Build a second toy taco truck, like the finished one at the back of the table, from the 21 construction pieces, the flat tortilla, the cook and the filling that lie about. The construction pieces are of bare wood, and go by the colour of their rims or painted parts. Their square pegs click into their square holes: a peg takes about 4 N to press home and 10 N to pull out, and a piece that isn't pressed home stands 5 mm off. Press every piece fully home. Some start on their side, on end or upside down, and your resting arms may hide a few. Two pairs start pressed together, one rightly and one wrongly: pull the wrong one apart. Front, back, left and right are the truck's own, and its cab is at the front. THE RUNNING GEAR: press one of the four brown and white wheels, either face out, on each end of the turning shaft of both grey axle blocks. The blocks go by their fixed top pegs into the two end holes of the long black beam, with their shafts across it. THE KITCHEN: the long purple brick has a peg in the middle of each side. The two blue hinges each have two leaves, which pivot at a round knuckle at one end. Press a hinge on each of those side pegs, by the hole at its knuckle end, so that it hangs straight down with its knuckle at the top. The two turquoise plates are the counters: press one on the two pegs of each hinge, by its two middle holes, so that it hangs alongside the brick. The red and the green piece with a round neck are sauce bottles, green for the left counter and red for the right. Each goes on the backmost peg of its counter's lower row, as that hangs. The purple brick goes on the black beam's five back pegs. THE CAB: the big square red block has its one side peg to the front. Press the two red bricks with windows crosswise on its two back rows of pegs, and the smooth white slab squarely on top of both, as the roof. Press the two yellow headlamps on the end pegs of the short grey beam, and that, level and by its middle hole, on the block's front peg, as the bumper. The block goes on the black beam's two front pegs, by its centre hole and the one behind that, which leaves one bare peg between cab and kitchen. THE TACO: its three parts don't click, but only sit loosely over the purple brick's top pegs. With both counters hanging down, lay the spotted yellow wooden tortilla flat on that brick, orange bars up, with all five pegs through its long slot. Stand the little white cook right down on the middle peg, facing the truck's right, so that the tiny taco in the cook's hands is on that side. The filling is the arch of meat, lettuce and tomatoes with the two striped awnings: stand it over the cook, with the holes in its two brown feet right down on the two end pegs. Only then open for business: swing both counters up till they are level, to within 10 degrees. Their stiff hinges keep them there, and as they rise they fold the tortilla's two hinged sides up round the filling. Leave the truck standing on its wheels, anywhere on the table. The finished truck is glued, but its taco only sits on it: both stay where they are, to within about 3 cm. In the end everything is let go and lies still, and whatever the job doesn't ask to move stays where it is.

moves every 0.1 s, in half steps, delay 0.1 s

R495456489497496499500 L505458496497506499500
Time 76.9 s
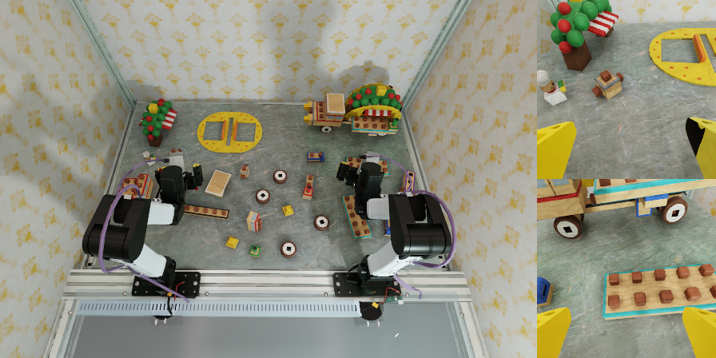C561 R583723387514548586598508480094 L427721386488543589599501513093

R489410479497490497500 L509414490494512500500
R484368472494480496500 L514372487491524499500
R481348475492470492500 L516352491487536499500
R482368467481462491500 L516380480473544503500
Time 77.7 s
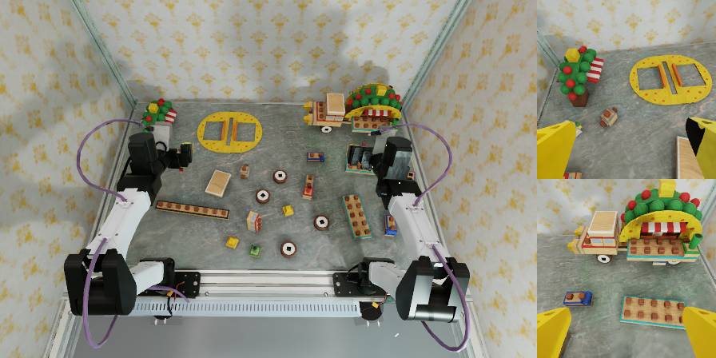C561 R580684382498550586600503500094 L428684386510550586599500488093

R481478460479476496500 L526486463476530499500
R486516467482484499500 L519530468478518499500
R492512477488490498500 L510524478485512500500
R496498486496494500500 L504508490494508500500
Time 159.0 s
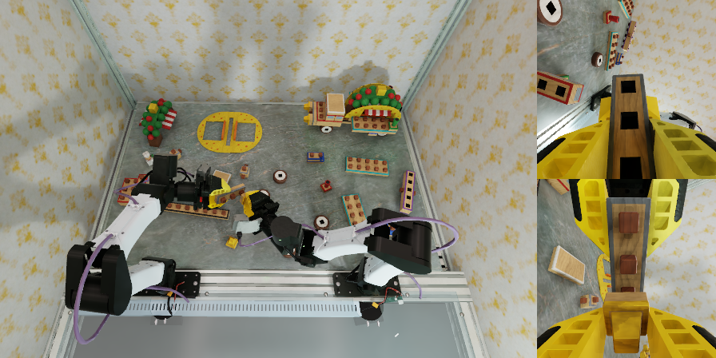C561 R486694343440510579523407529031 L474690345597524506521407531031

L502504499
L502506499
L501506497
L501504497
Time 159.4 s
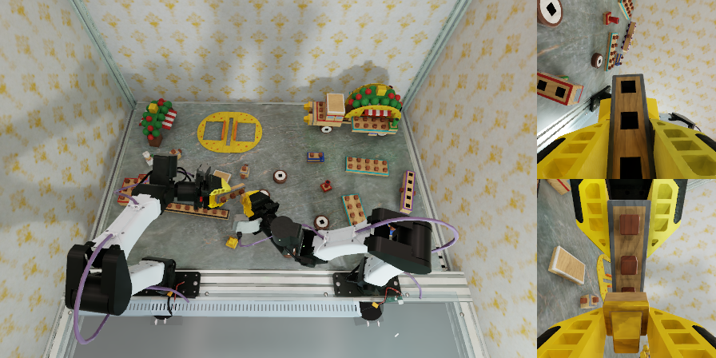C561 R486694343440510579523407529031 L474691345597524507520407532031

hold
hold
hold
hold
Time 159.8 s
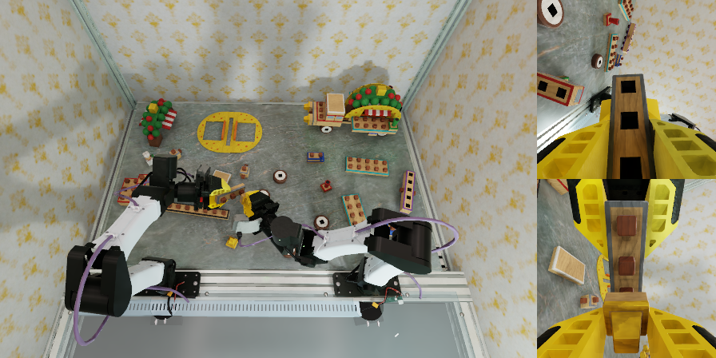C561 R486694343440510579523407529031 L474691345597523508520407532031

hold
hold
L508500492499504498490
L515500485499510498490
L514500487500508500490
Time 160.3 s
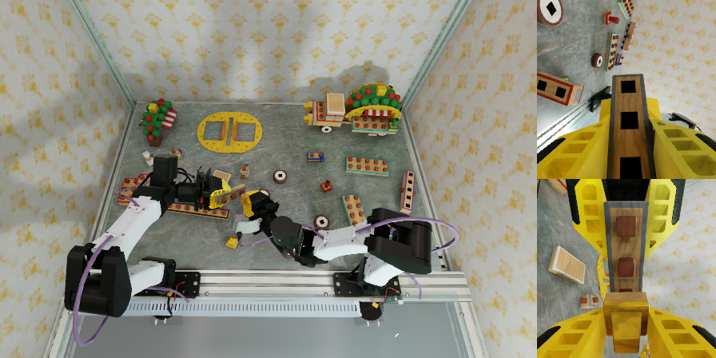C561 R486694343440510579523407529031 L474691344597523506520407531031

L508498492
R499498503 L506494489497506497490
R499496503 L509492481495510493490
R498496505501502502490 L511490476494512492490
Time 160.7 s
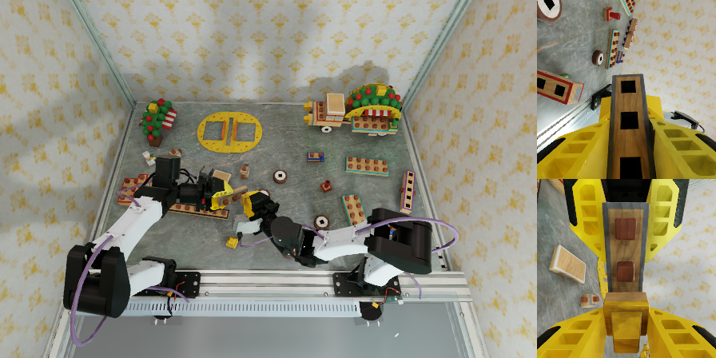C561 R486694343440510579522407529031 L475691343597524505521407531031

R499496507 L513486469492516491490
R499496509 L514484461490520487490
R498496510 L515480454487522484490
R498496510 L517480454487522484490
R497496508 L515480454487522484490
R496496506 L515480454487522484490
R496496506 L515480453487522484490
